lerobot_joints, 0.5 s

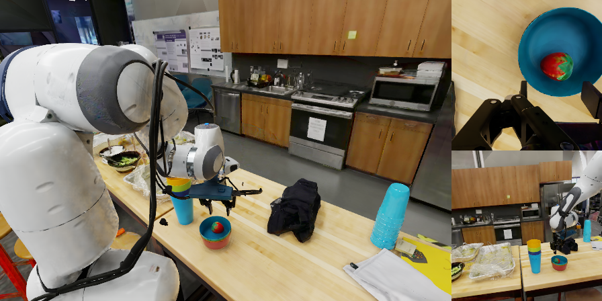R joints 25 -5 -15 -149 -7 148 -5, 439 70 120, 4 -2 -100, -33 94 -3, 61. Camera -103 -337 706, 74 50 -45, 53 -84 -6
{"j1.pos": 24.6, "j2.pos": -4.9, "j3.pos": -15.5, "j4.pos": -149.4, "j5.pos": -7.0, "j6.pos": 148.0, "j7.pos": -5.0, "grip.pos": 70}

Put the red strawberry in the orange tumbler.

{"j1.pos": 26.0, "j2.pos": -4.8, "j3.pos": -15.7, "j4.pos": -148.8, "j5.pos": -4.2, "j6.pos": 145.3, "j7.pos": -7.1, "grip.pos": 71}
